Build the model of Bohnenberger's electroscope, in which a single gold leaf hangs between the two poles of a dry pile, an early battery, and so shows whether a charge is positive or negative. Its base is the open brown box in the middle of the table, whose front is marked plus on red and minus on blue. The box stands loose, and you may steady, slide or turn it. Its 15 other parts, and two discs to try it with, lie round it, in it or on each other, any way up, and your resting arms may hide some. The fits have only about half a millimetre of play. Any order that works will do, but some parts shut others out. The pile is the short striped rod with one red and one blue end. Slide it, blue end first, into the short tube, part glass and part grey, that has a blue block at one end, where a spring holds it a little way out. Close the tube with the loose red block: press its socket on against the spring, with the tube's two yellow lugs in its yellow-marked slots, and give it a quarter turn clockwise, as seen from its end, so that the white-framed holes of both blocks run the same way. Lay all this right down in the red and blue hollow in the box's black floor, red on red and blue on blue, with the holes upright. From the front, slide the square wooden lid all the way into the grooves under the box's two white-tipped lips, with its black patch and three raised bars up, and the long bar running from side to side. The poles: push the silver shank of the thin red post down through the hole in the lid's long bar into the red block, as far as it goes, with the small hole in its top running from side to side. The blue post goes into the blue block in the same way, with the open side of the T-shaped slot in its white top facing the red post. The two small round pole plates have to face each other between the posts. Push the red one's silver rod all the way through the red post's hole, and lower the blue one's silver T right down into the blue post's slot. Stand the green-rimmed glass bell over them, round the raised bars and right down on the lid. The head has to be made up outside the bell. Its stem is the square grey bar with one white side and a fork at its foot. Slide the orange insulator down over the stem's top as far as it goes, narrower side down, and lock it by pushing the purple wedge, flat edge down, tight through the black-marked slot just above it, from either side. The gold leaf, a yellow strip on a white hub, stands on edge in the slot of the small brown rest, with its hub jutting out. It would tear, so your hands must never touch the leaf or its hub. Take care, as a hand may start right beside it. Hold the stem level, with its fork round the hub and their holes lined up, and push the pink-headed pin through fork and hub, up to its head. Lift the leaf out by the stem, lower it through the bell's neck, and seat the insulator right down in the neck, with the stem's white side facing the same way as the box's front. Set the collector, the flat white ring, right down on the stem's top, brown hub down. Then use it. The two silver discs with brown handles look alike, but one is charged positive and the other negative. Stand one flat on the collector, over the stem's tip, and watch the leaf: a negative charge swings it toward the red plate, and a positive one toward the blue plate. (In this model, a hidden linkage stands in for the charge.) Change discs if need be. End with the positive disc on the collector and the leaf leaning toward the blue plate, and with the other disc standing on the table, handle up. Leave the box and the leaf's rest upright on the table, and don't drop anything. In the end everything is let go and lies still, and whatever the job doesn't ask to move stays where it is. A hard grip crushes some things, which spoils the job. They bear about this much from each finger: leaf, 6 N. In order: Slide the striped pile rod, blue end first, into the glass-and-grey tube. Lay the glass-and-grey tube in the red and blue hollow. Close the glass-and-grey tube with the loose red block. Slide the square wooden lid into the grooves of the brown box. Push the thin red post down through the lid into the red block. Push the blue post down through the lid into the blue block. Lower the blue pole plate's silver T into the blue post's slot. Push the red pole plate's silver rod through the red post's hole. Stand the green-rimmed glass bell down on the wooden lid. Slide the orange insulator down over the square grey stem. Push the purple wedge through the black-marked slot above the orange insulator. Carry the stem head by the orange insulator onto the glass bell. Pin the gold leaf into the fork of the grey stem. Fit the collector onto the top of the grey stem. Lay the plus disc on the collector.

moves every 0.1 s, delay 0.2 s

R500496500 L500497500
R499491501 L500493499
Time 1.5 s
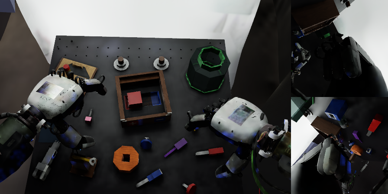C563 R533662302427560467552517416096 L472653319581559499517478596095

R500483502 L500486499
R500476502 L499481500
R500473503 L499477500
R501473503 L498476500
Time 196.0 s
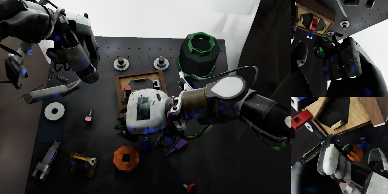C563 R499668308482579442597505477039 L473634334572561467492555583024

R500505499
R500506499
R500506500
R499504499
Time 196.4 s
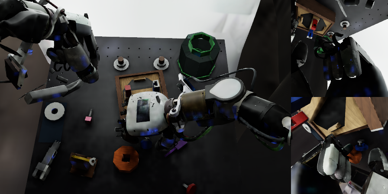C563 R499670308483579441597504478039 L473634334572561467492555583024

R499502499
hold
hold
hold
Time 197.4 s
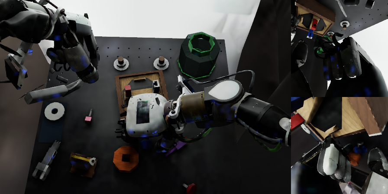C563 R499672308483579441597504478036 L473634334572561467492555583024

R500503500
R500503500
R500503500
R500502500
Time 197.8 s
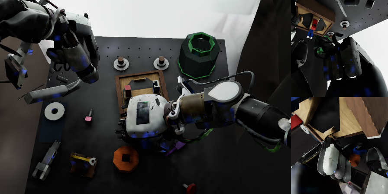C563 R499673308483579441597505478032 L473634334572561467492555583024

R500500500
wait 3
R500500500500500500493
R500500500500500500493
R500500500500500500495
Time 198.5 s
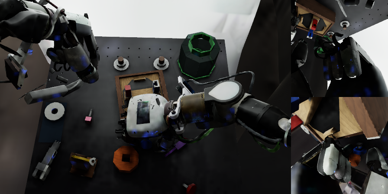C563 R499673308482579441597505478031 L473634334572561467492555583024

hold
hold
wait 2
R499504497500500500476
R499505496500500500476
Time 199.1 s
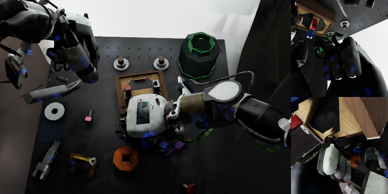C563 R499673308483579441597505478026 L473634334572561467492555583024

R500505497500500500480
R501504497500500500480
R501504497500500499480
R502504497
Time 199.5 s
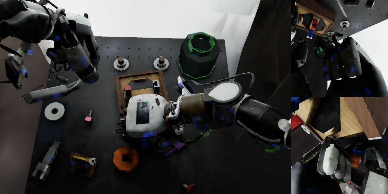C563 R498673308481579441597506477025 L473634334572561467492555583024

R502504498
R502504498
R502503498
R500500500500500500490
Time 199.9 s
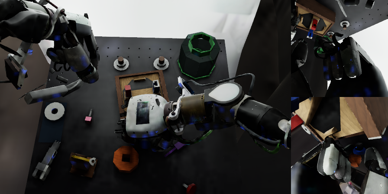C563 R498673308481579442597506477025 L473634334572561467492555583024

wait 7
R500497500
R500493500
R500485501501501500490
R500477504502503501490
R499471511506509503490
R499468517509514504490
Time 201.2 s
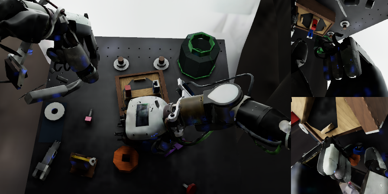C563 R499672306483579441597504477025 L473634334572561467492555583024

R501470518508518503490
R501472518508519502490
R501473519508520502490
R500474518508520502490
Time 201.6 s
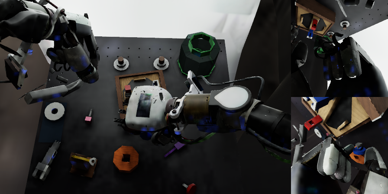C563 R499664311473584453592508460025 L473634334572561467492555583024

R500476517507520501490
R500477517506520500490
R500478518506519500490
R499479518506519501490
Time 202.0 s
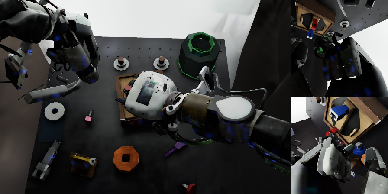C563 R500657319463589472576512437025 L473634334572561467492555583024

R498481518506520500490
R497482517505519498490
R495483516503519498490
R494485516503519498490
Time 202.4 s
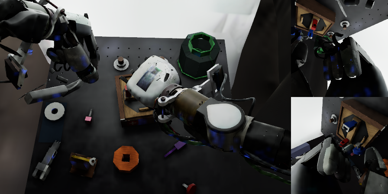C563 R502651326461592490557515420025 L473634334572561467492555583024

R494487516503519497490
R495489515502518496490
R495490515501518495490
R495491516500519495490
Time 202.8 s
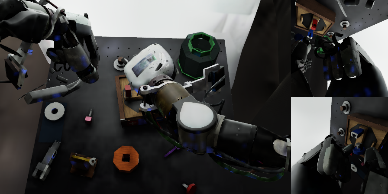C563 R502649330465594501539515409025 L473634334572561467492555583024

R494493515500519495490
R493495513500518494490
R493495508500511497490
R492499504499506499490
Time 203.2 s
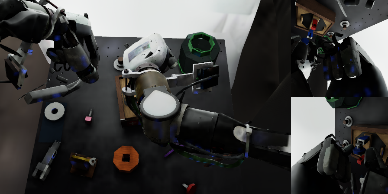C563 R503647336476597509516513402025 L473634334572561467492555583024

R495501504499505500490
R498503504499506499490
R498501503500504500490
R498503502
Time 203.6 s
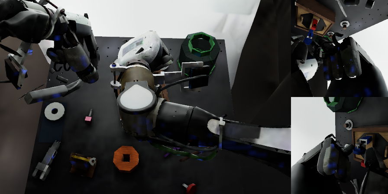C563 R502648338480598510508512401025 L473634334572561467492555583024

R499504501
R500503502
hold
R499498502
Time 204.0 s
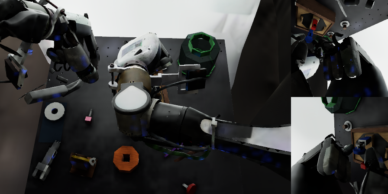C563 R502650338481598511505512401025 L473634334572561467492555583024

R499497501
R499497501
R499497501
R499496502
R499497501
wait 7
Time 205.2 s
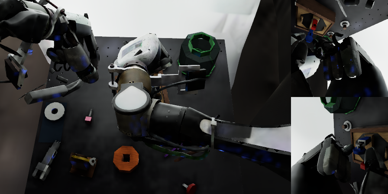C563 R501651338481598510505512401025 L473634334572561467492555583024

R501502501499499500490
R502505502
R502504502
R503502502
R502501501
hold
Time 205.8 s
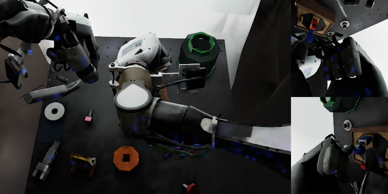C563 R501651339480597510506511401025 L473634334572561467492555583024

R502501500
hold
hold
hold
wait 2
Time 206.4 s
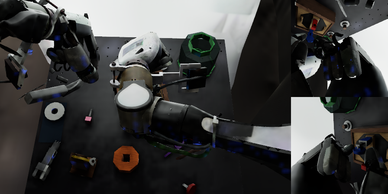C563 R501651339480597510506511401025 L473634334572561467492555583024

R499503498499499500490
R497504496
R497504496
R497502497
R498501498
R497500498
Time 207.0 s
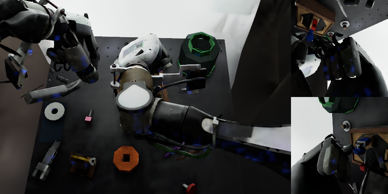C563 R502652338480598509506510401025 L473634334572561467492555583024

R497500498
R497500499
R498500499
hold
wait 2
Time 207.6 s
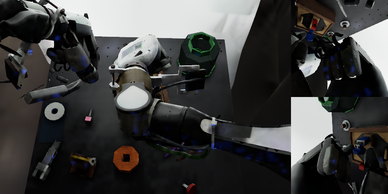C563 R501652338480598509507510401025 L473634334572561467492555583024

R501500501500498500490
R501500501
R502502501
R503503502
R502505501
R501505501
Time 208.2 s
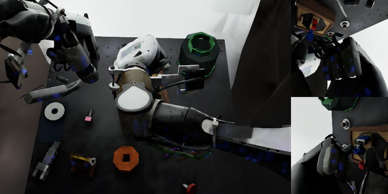C563 R501652338480598508508510401025 L473634334572561467492555583024

R501503501
hold
hold
hold
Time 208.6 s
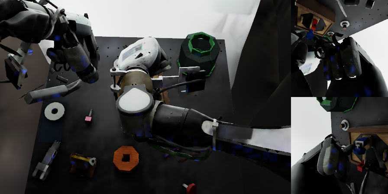C563 R501654338480598508508510401025 L473634334572561467492555583024

hold
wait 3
R500503500499500501490
R500505499
R500507499
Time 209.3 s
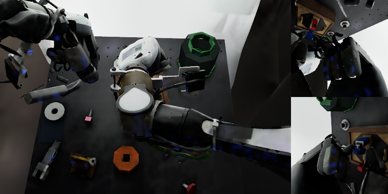C563 R501654338480598508509510401025 L473634334572561467492555583024

R501507500
R500506500
R500506500
R500504500
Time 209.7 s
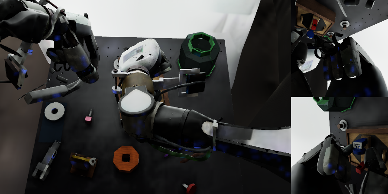C563 R501656338479597508508510401025 L473634334572561467492555583024

R500502499
R500502499
R500502499
R500502499
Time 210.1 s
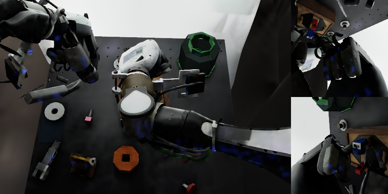C563 R501657338479597508508510401025 L473634334572561467492555583024

R500502499
R500502499
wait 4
R500501500499500500514
hold
hold
R501499500500500500496
R500496501
R499496501
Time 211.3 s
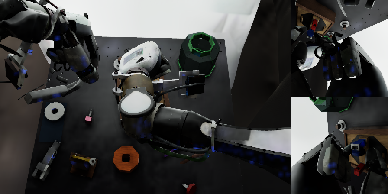C563 R501658338479598507508509401028 L473634334572561467492555583024

R500497501
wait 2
R500499501500500500509
R500499501500500500509
R500498502500500500513
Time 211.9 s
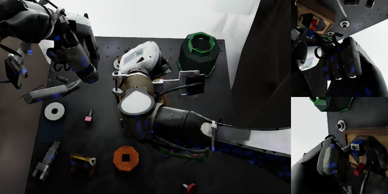C563 R501658338479598507508509401027 L473634334572561467492555583024

R500497503501500500512
R500498502500500501510
R500499501500500500507
R500499501500500500506
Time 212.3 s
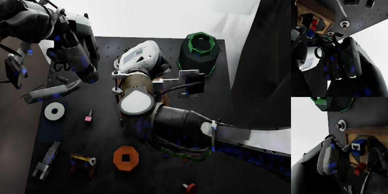C563 R501658338479598507509509401034 L473634334572561467492555583024

R500500501500500500505
hold
R500497502
R499494502
R499487502
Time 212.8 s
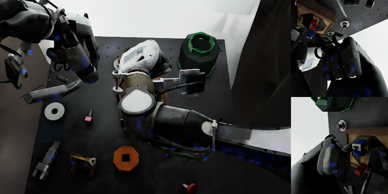C563 R501657338479598507509509401036 L473634334572561467492555583024

R499481502
R501477502500501501500
R503476501499502501500
R508477501495505504500
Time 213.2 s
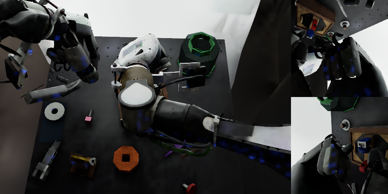C563 R501652339479598507509509401036 L473634334572561467492555583024

R513477503492508506500
R519477505490511508500 L505503496502503502518
R522477507489513509500 L509506492503505504518
R522479507488513510500 L519510483507508507515
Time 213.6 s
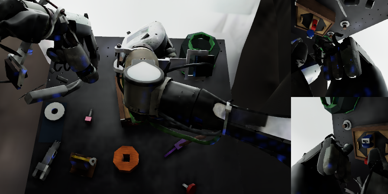C563 R504643339472596499501499400036 L473634334571562467492554584027

R521479507489512511500 L526513476510511509510
R515486506493508508500 L521510479507510506507
R514488505493508508500 L522511477506510505505
R513488503491508509500 L522513478509510506505
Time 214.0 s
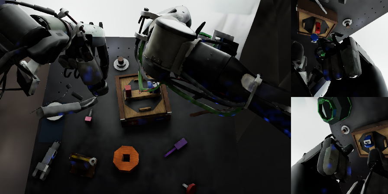C563 R510636340461591491489485402036 L479637329562571468495545589036

R512489503493507508500 L519512479507510505500
R514487505494508508500 L523512476507512503500
R514488503492508510500 L525513476509512503500
R512489503493507509500 L523512476507511503500
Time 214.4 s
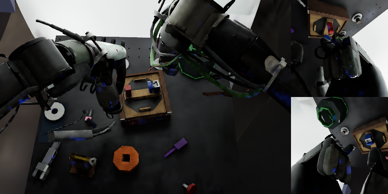C563 R514632341450585486483474405036 L486641322554578469503535594038

R514489505494507509500 L525513473506512502500
R513489503493507510500 L526514474508512502500
R512489503494507510500 L525515474507512501500
R513489504494507510500 L528515471505514500500
